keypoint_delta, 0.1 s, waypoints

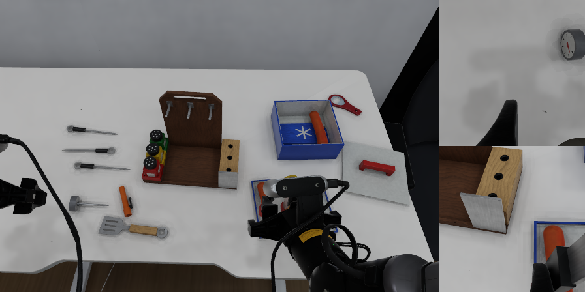R 106 492 212, -14 63 76, 99 7 13, 43. L -353 475 215, 2 94 34, 100 -1 -4, 80. Camera 634, 0 83 56, 100 0 0

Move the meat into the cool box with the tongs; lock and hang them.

R503517476515505502507499499 L500500501504501498495500499
